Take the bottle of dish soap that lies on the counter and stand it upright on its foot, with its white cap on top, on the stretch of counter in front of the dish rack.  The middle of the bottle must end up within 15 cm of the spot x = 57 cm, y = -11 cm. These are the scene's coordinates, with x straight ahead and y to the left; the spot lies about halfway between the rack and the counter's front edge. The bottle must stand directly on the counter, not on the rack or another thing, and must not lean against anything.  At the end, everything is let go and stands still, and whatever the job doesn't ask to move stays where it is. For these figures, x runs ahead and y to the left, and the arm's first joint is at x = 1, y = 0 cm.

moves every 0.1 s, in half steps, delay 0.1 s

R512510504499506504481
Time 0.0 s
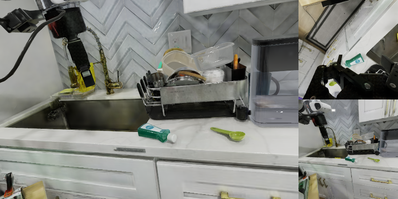C518 R460524365511599509463496593087e348461302

R525518506501512506481
R547530511502518512484
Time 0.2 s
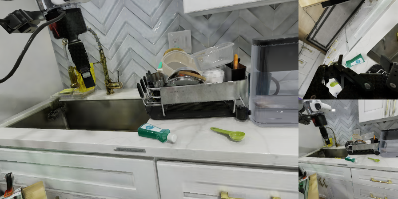C518 R461526366510599509466495594080e349459303

R559536513502522514494
R566538516501526516500
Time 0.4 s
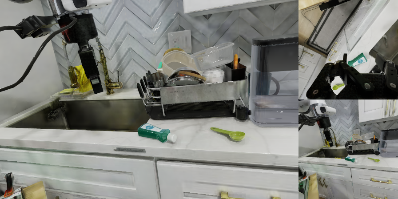C518 R466529367506599509473493596068e355455307

R568538519501530516500
R566536516501530518500
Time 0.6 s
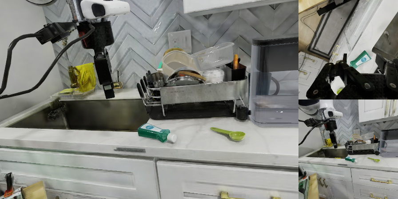C518 R473533368501600509484491598068e364450312

R566534516501530518500
R564532516501530518500
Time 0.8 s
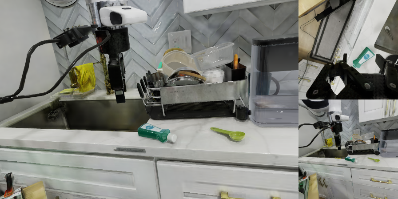C518 R479537370495599509496491599068e374447318

R563530514501530516500
R555528513501528518500
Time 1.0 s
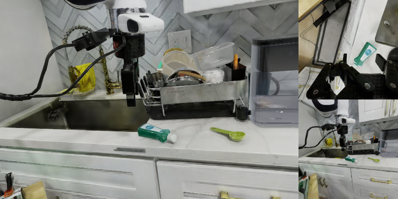C518 R486541371490599511508490599068e384446322

R552528514503528519500
R546526513503530519500
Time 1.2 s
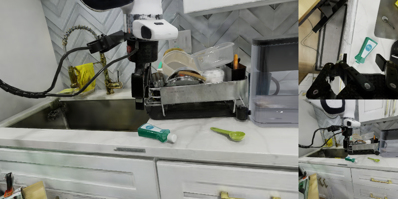C518 R491544372485598512519491598068e393446326

R545526511501530518500
R535524512501530518500
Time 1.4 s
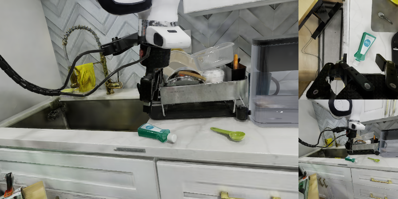C518 R496547374480597515531492595068e400446329

R532524513501530518500
R523526510503528517500
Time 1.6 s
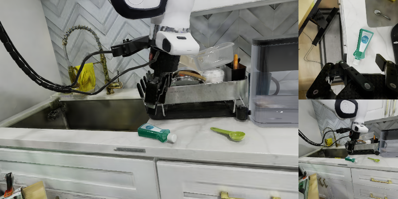C518 R500550375475595518542494591068e407448331

R517526509503528517500
R507522507502526514500
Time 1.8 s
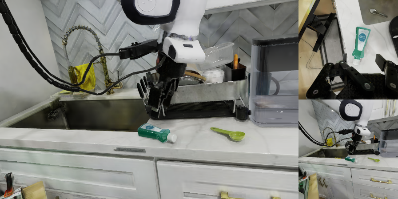C518 R502553376471593522551496586068e411449333

R503516507500520512500
R499508506501512508500
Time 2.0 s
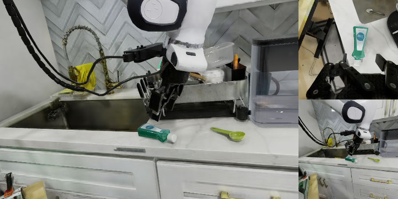C518 R502556376469592525559498581068e414450333

R500506502501508506500
hold
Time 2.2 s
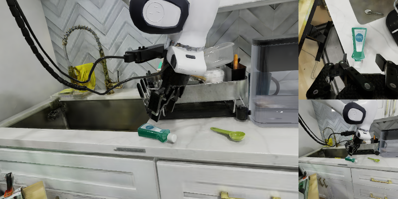C518 R502556377467591526562500578068e415450334

hold
hold
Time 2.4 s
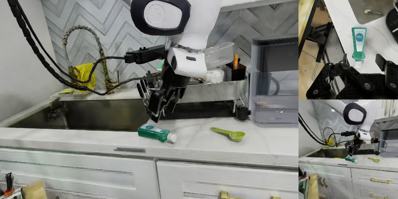C518 R502557377467591526563500578068e416450334

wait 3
R494526509
R489552519500502500500
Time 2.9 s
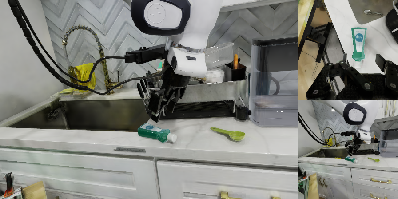C518 R502557377467590527563500578068e416450334

R494544515
R494536511
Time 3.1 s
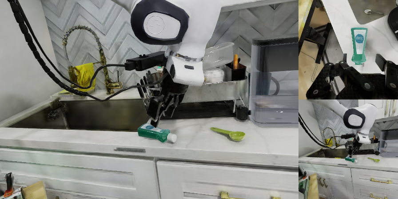C518 R501563379467590526564501577068e417451335

R493524509500502498500
R488538512
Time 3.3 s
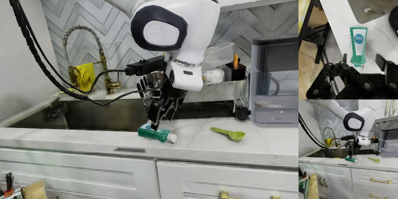C518 R500565380467591527564501577068e418451335

R493528509
R497516506
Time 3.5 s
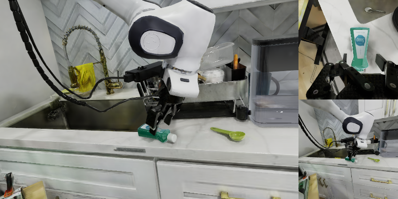C518 R499569381467591527564501577068e418451336

R495514503
R493520505
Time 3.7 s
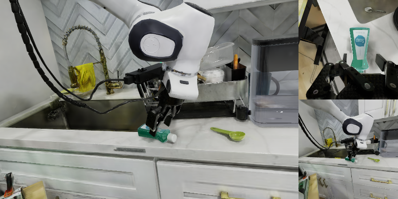C518 R499570381467591527564501577068e419452336

R495520507
R497514506
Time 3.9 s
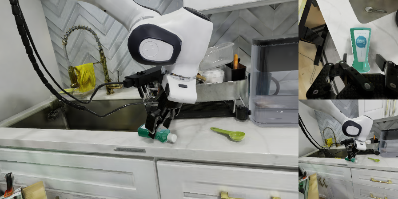C518 R498572382467591527564501577068e419452337

R495512503
R495514503
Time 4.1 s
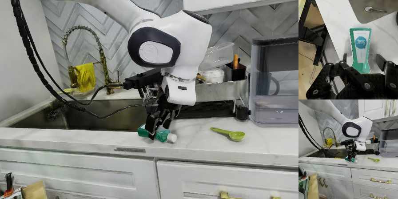C518 R498574382467591527564501577068e420452337

R495514503
R499508504
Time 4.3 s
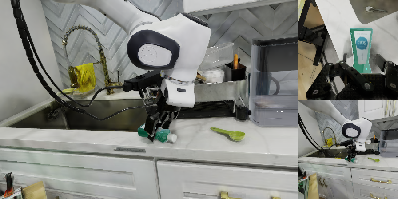C518 R497575383467591527564501577068e420452337

hold
hold
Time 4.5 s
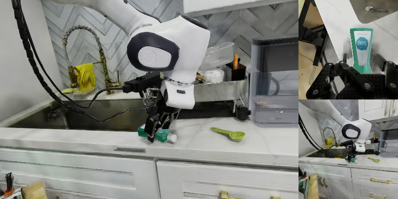C518 R497576383467591527564501577068e420452337

hold
hold
R500500500500502500460
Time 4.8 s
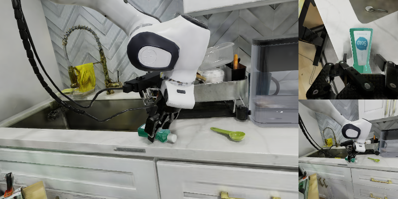C518 R497576383468591527564500577068e420452337

R500500500500502500460
R498500498500500500460
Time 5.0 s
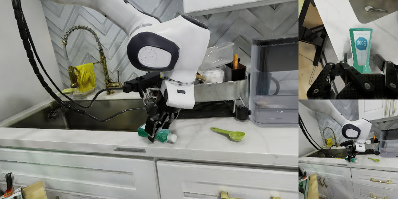C518 R497576383468591527565500576061e420452337

R498498498500500500460
R500498498500500500460
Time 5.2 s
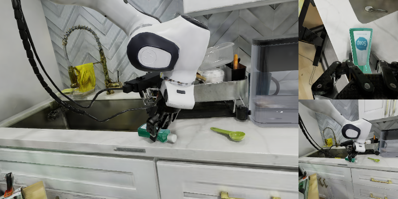C518 R497576383468591527565500576037e420452337

R500498500500500500463
R502476500499498496463
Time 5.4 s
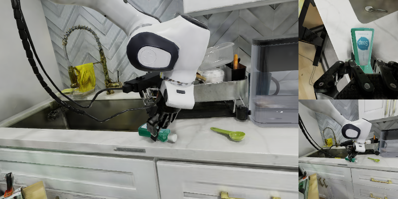C518 R497576383468591527565500576037e420452337

R504454499497498491463
R506442499491494480490
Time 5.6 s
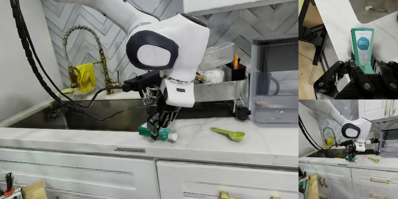C518 R498573383469591526564499577037e418452337

R505452497486492472490
R508466499483492467490
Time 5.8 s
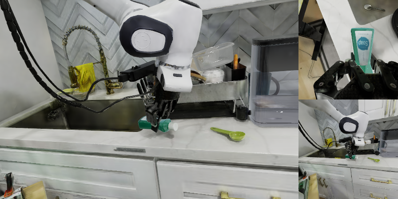C518 R499567383476594523562497578037e413449335

R511470498483492469490
R517470495483492469490
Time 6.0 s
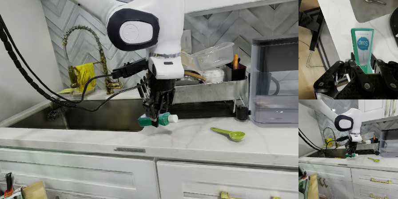C518 R500563383487598516559494581037e407448333

R521472495485492469490
R519476495485492467490
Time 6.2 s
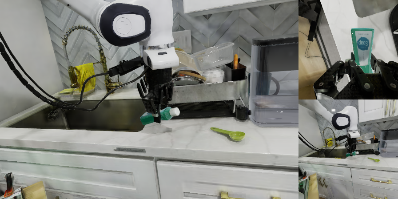C518 R502560383498599510555492583037e403447332

R521480495485492467490
R523484497485492467490
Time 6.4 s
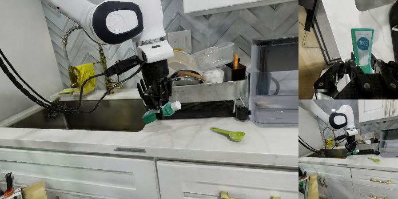C518 R504557382509599505551490585037e399446331

R523486496485492469490
R526488492483492469490
